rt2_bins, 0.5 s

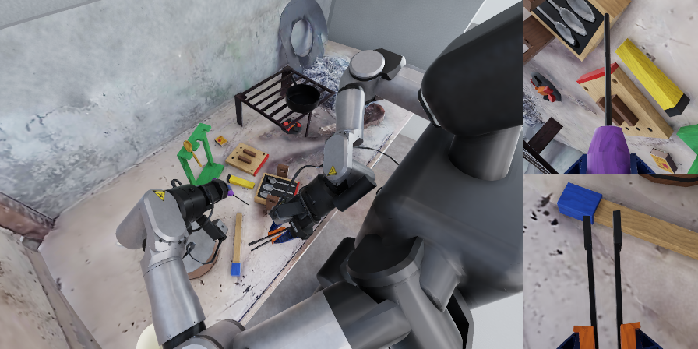R 240 175 85, 27 59 -76, 91 -41 0, 27. L 427 188 156, 13 -73 -67, 48 64 -60, 22. Camera 106 382 750, 38 -43 -82, -74 -67 0

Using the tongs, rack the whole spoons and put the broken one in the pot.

0 126 112 137 115 141 114 200 128 128 128 128 128 128 255
